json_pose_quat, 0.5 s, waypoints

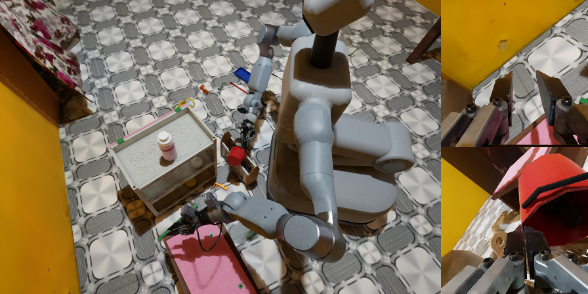R 195 64 233, -1 99 -17, 70 -12 -71, 3. L 443 545 353, 82 39 -41, 17 -86 -49, 23. Camera 208 707 1366, 9 -49 -87, -98 -18 0
{"right": {"position": [0.195, 0.064, 0.233], "rotation": [0.598, -0.708, -0.289, -0.240], "gripper": 0.003}, "left": {"position": [0.443, 0.545, 0.353], "rotation": [0.263, -0.837, 0.049, -0.476], "gripper": 0.023}}

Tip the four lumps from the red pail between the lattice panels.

{"right": {"position": [0.192, 0.054, 0.226], "rotation": [0.639, -0.661, -0.286, -0.270], "gripper": 0.000}, "left": {"rotation": [0.264, -0.837, 0.049, -0.477], "gripper": 0.024}}
